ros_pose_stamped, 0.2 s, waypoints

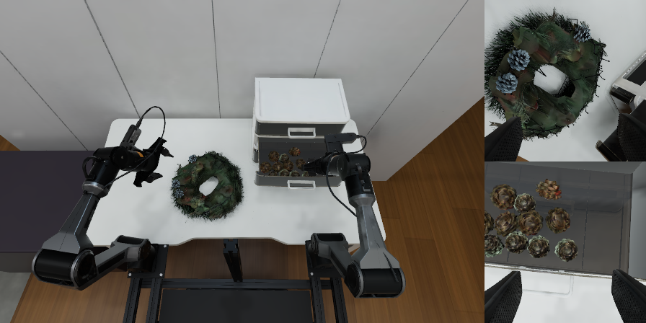R 226 -295 277, 46 5 -88, 8 -100 -2, 69. L 245 217 265, 33 -34 -88, 72 -51 47, 69. Camera -184 -22 1040, 49 -2 -87, -2 -100 1
right_pose: {position: {x: 0.2264, y: -0.2950, z: 0.2767}, orientation: {x: -0.970, y: -0.034, z: -0.240, w: 0.018}}
right_gripper: {position: 0.0692}
left_pose: {position: {x: 0.2448, y: 0.2174, z: 0.2652}, orientation: {x: 0.866, y: 0.436, z: 0.073, w: 0.235}}
left_gripper: {position: 0.0692}

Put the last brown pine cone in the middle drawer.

finished: true
